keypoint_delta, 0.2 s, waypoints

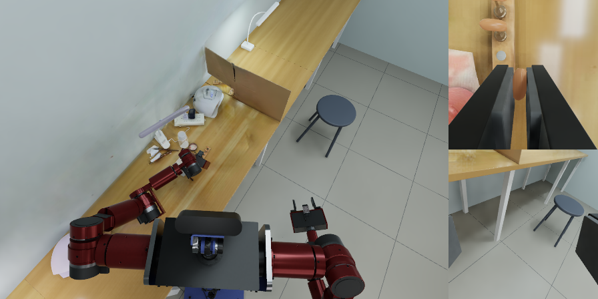R 411 1191 354, 3 35 94, 96 -27 7, 77. L -112 1271 609, 18 93 31, 87 -1 -50, 7. Camera 1326, 2 88 48, 100 -2 0

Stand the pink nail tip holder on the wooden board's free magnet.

L496501502495500501504500496
